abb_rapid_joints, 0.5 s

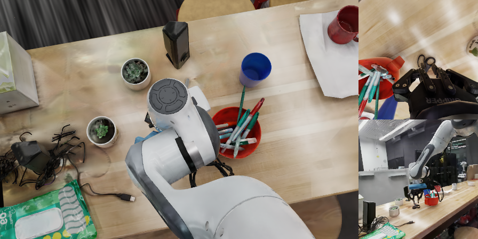R joints -1 17 11 -124 -7 143 45, 556 97 52, 0 0 -100, 50 87 0, 33. Camera 382 117 972, 21 -5 -98, -23 -97 0
MoveAbsJ [-1.1,17.0,11.0,-124.5,-6.8,142.8,44.6], vmax, fine, tool0;
g_MoveTo 32.8;

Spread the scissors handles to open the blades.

MoveAbsJ [-1.1,19.9,10.8,-123.9,-7.6,144.6,43.7], vmax, fine, tool0;
g_MoveTo 32.4;
